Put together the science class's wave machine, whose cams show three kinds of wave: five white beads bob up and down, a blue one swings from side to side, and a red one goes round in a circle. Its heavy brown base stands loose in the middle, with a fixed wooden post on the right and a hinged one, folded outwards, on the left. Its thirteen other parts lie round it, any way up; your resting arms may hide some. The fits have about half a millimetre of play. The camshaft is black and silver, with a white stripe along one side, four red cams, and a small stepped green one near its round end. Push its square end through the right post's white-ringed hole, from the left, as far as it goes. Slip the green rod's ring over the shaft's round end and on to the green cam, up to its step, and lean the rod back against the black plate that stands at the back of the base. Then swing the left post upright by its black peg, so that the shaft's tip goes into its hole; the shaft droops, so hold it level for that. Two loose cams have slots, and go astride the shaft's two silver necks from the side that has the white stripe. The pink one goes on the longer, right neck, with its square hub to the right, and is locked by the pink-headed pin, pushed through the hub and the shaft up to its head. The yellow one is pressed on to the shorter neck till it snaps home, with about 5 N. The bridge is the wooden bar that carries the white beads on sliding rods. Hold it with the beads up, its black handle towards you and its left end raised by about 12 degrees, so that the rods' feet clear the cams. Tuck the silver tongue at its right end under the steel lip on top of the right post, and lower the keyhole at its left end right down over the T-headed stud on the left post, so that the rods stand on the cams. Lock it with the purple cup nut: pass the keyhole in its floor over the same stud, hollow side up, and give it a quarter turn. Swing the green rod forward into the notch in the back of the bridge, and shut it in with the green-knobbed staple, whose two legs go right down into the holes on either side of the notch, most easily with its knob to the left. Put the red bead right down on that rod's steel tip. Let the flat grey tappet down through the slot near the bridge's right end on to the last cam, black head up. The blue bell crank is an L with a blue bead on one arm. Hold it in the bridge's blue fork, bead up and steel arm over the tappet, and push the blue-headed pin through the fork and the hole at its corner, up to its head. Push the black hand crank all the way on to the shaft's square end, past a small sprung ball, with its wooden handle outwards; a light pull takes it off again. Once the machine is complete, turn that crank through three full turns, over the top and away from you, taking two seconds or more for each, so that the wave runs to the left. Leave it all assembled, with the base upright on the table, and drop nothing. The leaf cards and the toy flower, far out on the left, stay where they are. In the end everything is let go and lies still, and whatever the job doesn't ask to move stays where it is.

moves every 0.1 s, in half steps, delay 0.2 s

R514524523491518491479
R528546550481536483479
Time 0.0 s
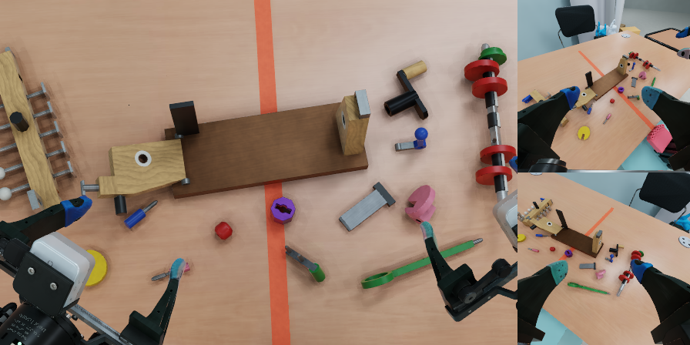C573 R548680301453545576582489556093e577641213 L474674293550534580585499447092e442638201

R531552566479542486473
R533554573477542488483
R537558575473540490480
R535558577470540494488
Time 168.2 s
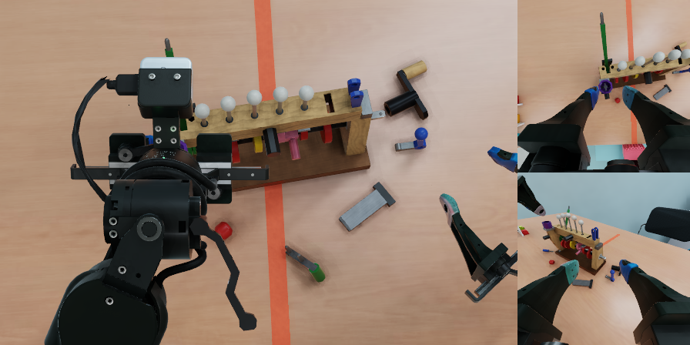C573 R550690309434509574574495567059e579649230 L479684320495582556600505501030e462661247

L494504608479468490500e529452622
L495504564486480495500e511466573
L494500522496494500500
L502506498
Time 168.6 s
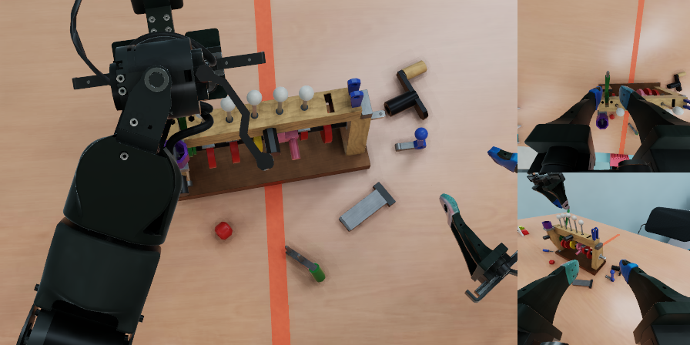C573 R550690309434509574574495567059e579649230 L478683339490588546598501518024e466656265

L502504498
L502504496
L502504496
hold
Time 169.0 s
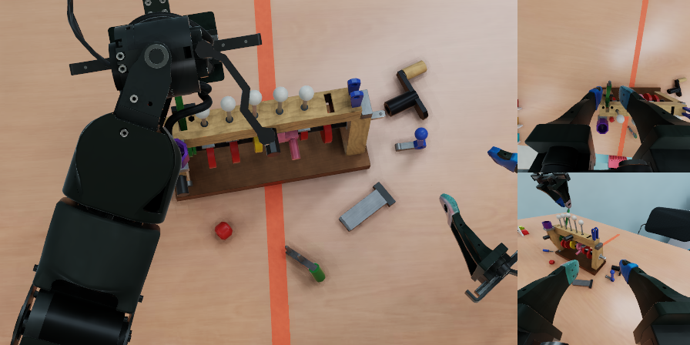C573 R550690309434509574574495567059e579649230 L478684339490589545598502518024e466655267

hold
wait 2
L500508502504500500500
L498516502506500502500
L498520500504498502500
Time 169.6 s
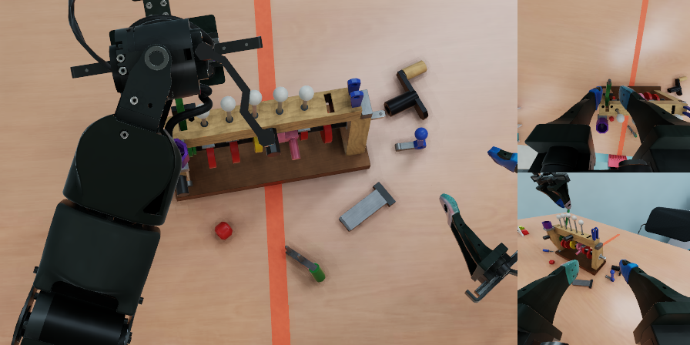C573 R550690309434509574574495567059e579649230 L478685339490588546598501518024e466655266

L498516500504498500500
L498514504
L500514506e490498503
L497512510e489496507
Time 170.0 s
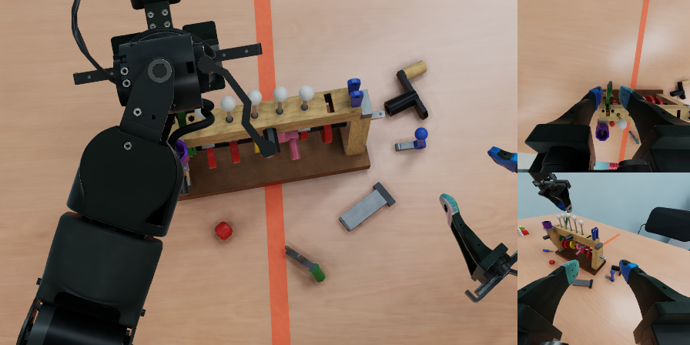C573 R550690309434509574574495567059e579649230 L478688339490587548598501518024e466656265

L493504508
L492500505
L496498504
L496498504
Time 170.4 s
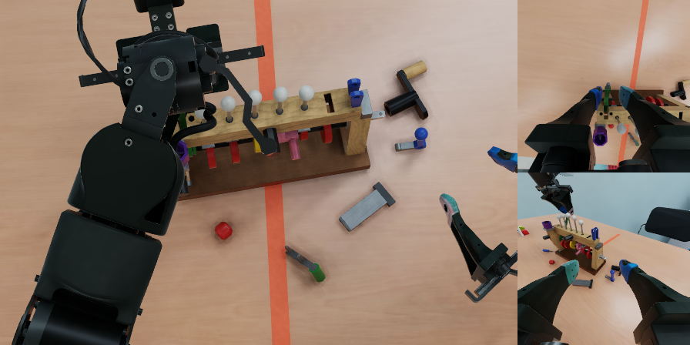C573 R550690309434509574574495567059e579649230 L478690340491587548598500518024e465656265

L496498504
L498498504
L498498502
hold
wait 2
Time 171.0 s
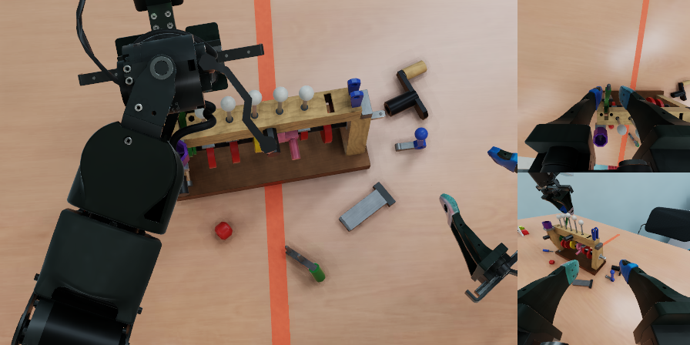C573 R550690309434509574574495567059e579649230 L478690340490587548598501518024e465656265

hold
L500500500502502502476
L498500500500502500476
L500500500500500500489
L502500500500500500494
L502500500500502500494
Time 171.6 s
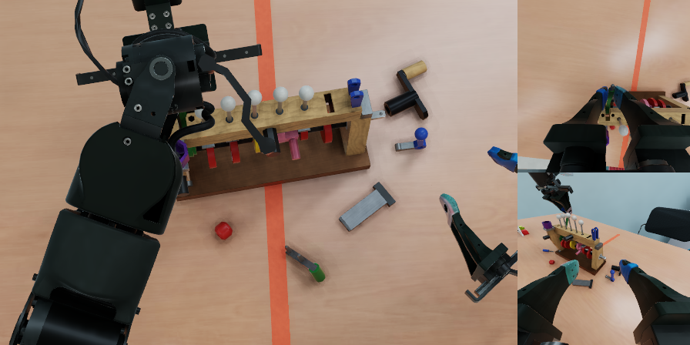C573 R550690309434509574574495567059e579649230 L477690340489587548598502518006e465656265

L500500500500500500494
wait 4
L498498494506500502494
L497496490512500505494
L499494488514500505494
L501494488514500505494
L503494486516500503494
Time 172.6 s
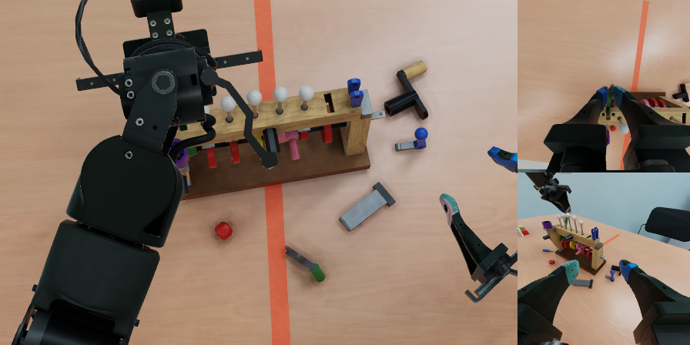C573 R550690309434509574574495567059e579649230 L478689339488584553598502518006e465657262

L503494488514500503494
L503494488514500503494
L503494488516500503494
L503496488514500503494
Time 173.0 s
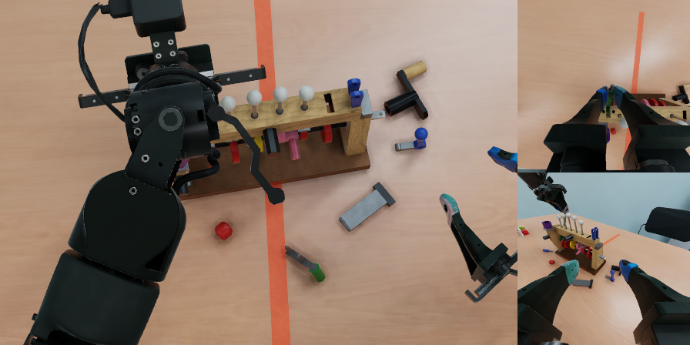C573 R550690309434509574574495567059e579649230 L478687337487578561598502519007e464660256

L503496488514500503494e512510467
L503496486514500503494e515510463
L501496486512500503494
L501498486512500503494
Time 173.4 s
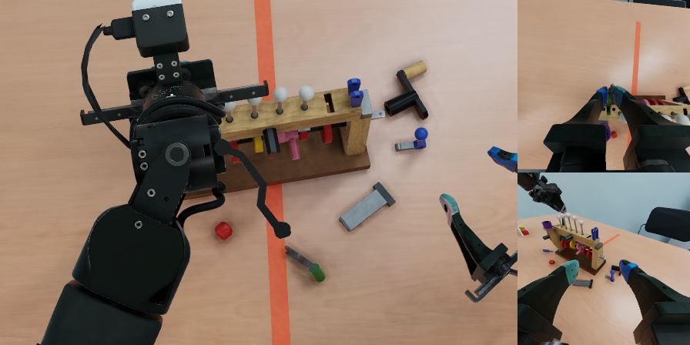C573 R550690309434509574574495567059e579649230 L478686334485571569598503519006e464661251

L501498486514500503494
L501498486514500503494
L503498486514500503494
L505498484514500503494
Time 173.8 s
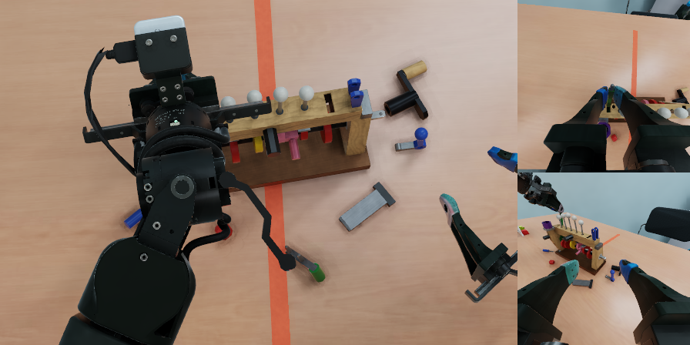C573 R550690309434509574574495567059e579649230 L478686332484564575598502519006e465662245

L505498486512502503494e514502467
L505498486512502501494e514502467
L503500484514500501494
L503500486512500501494
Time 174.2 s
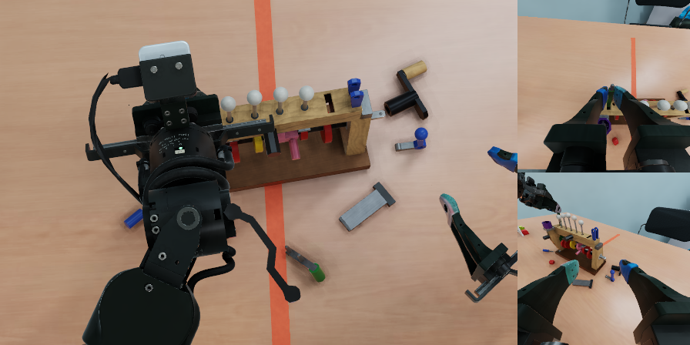C573 R550690309434509574574495567059e579649230 L479685330483557581598502519006e466663239

L503502486512500503494
L503502484512500503494
L503504484512500503494
L503504484512500503494
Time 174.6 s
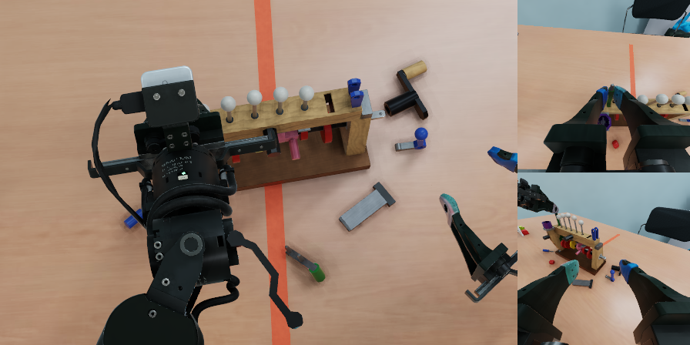C573 R550690309434509574574495567059e579649230 L479685328482548586598502519006e467663233

L503502484514500503494
L503504486510500501494e512496475
L503504492e513498485
L500504496
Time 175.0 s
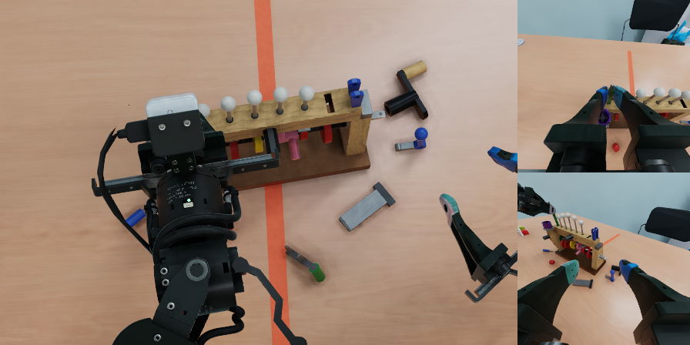C573 R550690309434509574574495567059e579649230 L480685325482540590598502519006e467662229

hold
hold
R469520492485498485489 L502502498500500502514
R439540482468498470489 L502502498500500502514
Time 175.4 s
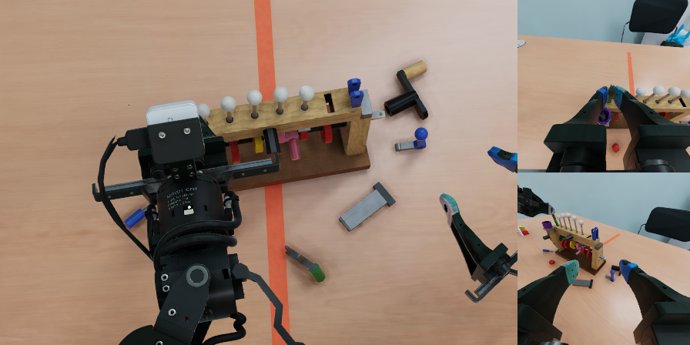C573 R550690309434509574574495567059e579649229 L480685325482540590598501520006e468662228

R423538476464496467485 L500502498500500500510
R427534477464496467491e499498490
R429534481464496467489e498504506 L501494486
R428538475462492467493 L502488472
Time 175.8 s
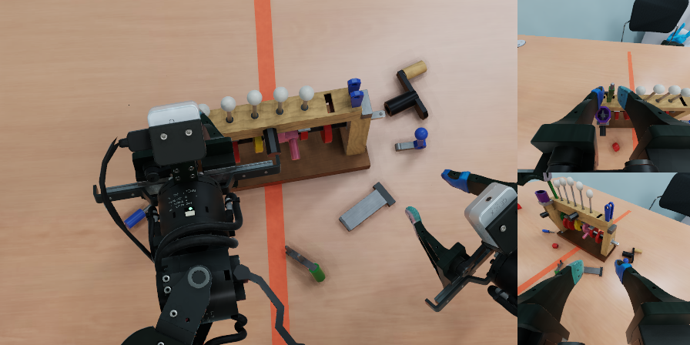C573 R539699306440543567573495569041e577649227 L480685325481540590598502520018e468662227

R427534481464494467492 L493492463506512500510
R427530485464496467495 L479500460510522501510
R427532485464496467493 L453510462512534501518
R429532487466496467495 L442514468516542501513
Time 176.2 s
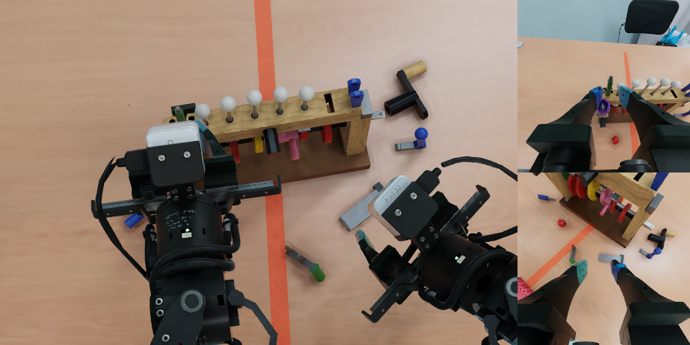C573 R527709299453575546569498573030e571654231 L479684318489537592599500512027e463659221

R429536485464496467494 L430514469520544505515
R431540483462496467500 L432518467518546503509
R456522493479498480500 L432520467516546503511
R484506501494500494500 L430520467518546505507
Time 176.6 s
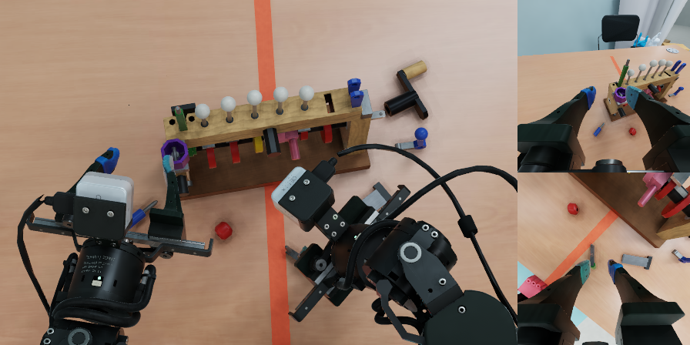C573 R514715295473594522566501575023e559660239 L469686313521523595598500478047e446652217

R506504500e513498511 L430522469518546505509
R504502500e515498511 L430520473518544505506
L455514487508524503500
L478510498
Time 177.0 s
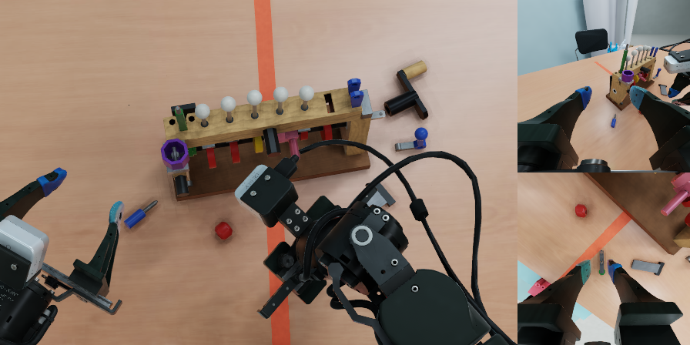C573 R512716295476595520566501575023e555661244 L458688306552509585584507447059e435646220

hold
L502498502
L502498502
hold
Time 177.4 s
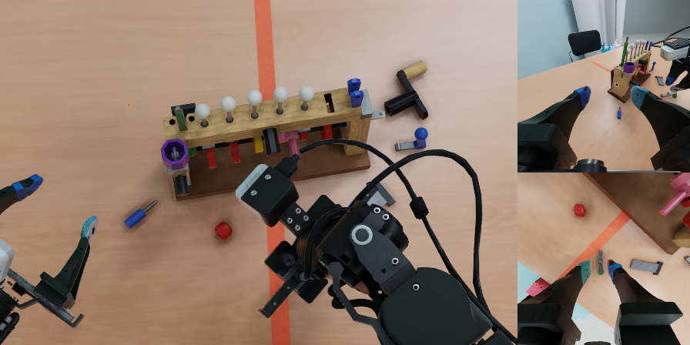C573 R511716295476595520566501575023e555661244 L455690305554511583583508445059e432646224

hold
hold
hold
R502506500500498500500
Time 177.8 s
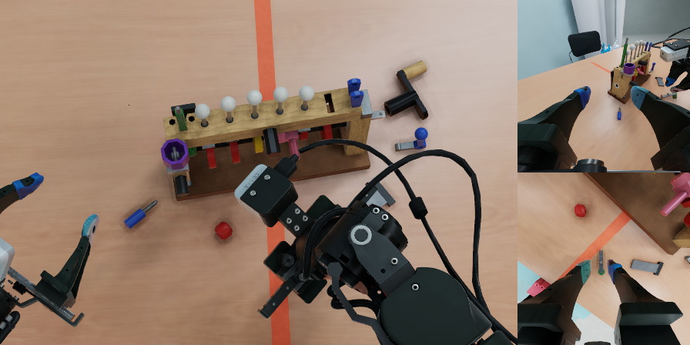C573 R511716295476595520566501575023e555661245 L455689305554511583583508445059e432646224

R502512500
R500516500500496498500
R500510500
R496508502
R496510504
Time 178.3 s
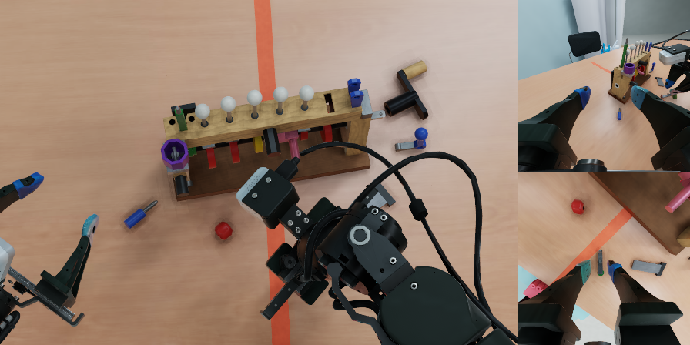C573 R512719295477595519566501575023e556661245 L455689306554511583583508445059e432646224

R498512504e505498512
R496512502502500500500e505498512
R498514504
R498514502
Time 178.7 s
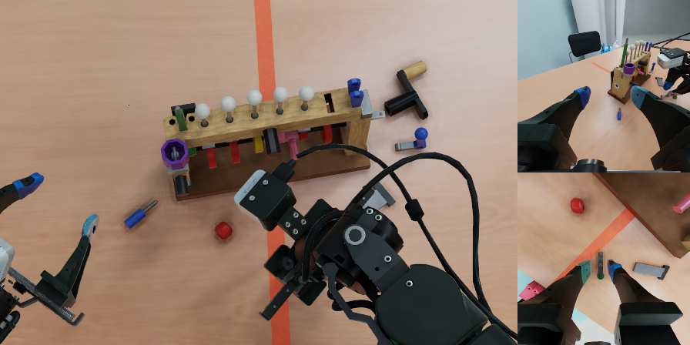C573 R511721295476595520565500576023e556661246 L455689306554511583583508445059e432646224

R498512502
R496512504500500498500
R496510504
R494510504
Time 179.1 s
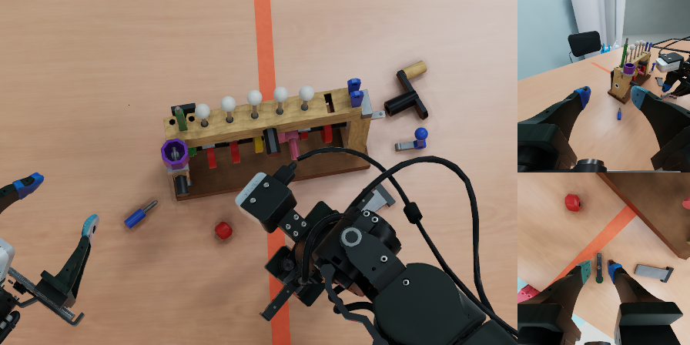C573 R512724295478596519565500576023e556661247 L455689306554511583583508445059e432646224

R496512504
R496510502e505498512
R496504502e507498511
hold
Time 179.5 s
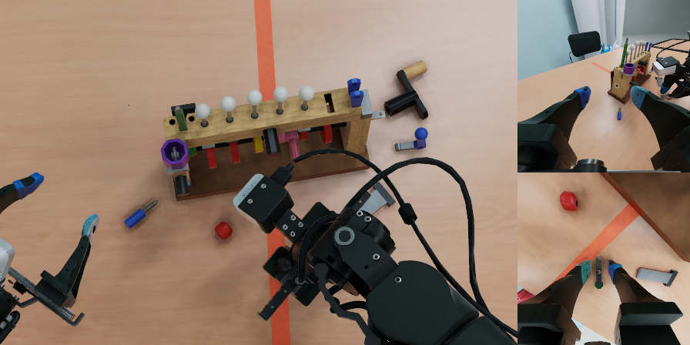C573 R511726296478596519566500575023e555661249 L455689306554511583583508445059e432646224

hold
hold
hold
R498500502502500500477
R500500500502500500477
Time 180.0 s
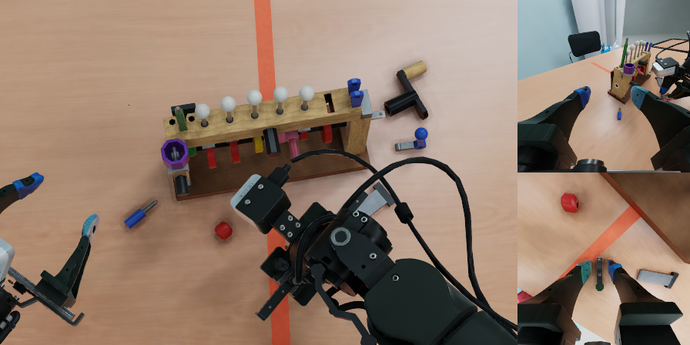C573 R511726296478596520565499576023e555661250 L455689306554511583583508445059e432646224

R500500500500498500490
R500500500500500500494
R500500500500500500494
R500500500500500500494
